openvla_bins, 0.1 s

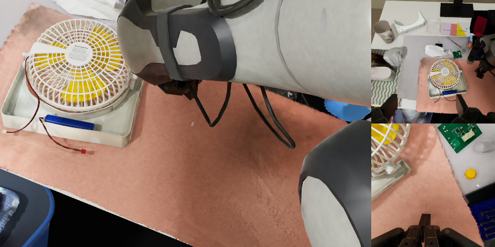R 6 -52 977, -4 49 87, 73 -58 36, 3. L -252 -177 610, 12 0 99, 95 29 -11, 88. Camera 860, 4 -48 -88

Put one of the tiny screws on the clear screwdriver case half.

128 128 128 128 128 128 1 128 128 128 128 128 128 255
